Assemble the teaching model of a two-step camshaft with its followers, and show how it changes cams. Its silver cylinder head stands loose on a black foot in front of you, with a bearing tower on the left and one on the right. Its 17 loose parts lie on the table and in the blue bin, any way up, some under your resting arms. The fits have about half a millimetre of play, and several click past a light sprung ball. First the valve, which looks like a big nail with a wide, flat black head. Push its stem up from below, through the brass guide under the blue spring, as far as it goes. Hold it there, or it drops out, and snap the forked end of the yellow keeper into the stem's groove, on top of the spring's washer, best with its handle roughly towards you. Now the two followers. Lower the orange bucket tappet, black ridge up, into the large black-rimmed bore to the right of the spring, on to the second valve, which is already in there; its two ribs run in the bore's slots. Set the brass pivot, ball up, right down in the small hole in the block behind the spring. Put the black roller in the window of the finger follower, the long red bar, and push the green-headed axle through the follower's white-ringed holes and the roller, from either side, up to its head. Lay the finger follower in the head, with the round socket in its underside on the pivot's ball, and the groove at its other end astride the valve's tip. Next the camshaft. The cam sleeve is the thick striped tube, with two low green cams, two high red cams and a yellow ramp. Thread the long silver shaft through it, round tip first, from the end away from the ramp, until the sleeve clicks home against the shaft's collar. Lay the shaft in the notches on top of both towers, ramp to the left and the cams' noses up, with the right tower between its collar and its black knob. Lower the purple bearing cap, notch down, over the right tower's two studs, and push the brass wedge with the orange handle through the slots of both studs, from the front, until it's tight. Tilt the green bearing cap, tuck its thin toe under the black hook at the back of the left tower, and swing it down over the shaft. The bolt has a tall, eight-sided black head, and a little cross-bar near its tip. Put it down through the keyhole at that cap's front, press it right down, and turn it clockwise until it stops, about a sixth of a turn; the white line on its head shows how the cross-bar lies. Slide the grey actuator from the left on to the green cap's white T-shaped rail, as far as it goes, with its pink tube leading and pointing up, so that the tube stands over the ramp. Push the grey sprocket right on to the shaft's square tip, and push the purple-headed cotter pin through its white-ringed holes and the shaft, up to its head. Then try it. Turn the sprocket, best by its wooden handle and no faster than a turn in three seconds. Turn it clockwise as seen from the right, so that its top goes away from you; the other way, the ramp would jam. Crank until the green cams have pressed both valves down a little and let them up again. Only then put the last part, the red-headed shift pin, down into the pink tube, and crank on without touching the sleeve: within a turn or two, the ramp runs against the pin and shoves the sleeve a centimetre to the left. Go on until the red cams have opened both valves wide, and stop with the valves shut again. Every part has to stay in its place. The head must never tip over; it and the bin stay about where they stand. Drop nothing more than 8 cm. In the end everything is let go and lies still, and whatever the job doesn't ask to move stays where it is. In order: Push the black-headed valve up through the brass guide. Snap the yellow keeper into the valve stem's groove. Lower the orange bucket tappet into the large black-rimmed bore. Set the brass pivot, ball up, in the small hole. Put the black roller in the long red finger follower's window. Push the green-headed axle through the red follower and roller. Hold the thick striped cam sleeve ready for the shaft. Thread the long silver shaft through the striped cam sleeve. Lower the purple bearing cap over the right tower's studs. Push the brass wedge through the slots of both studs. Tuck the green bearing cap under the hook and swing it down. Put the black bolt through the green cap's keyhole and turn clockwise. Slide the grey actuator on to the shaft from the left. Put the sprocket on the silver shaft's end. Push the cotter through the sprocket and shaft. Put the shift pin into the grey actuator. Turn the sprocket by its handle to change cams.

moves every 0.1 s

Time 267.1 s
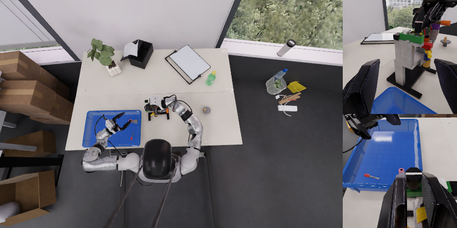C573 R464711324409541494493501600015e536698292 L440713310574505568568502426060e410684247

R500502500
R500502500
hold
hold
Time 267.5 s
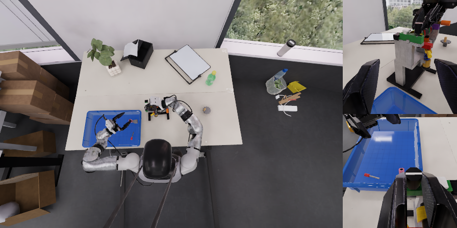C573 R464712324409541494493501600015e536698292 L440713310574505568568502426060e410684247

hold
R499502500
R499503500
R500503500
R500503500
R500503500
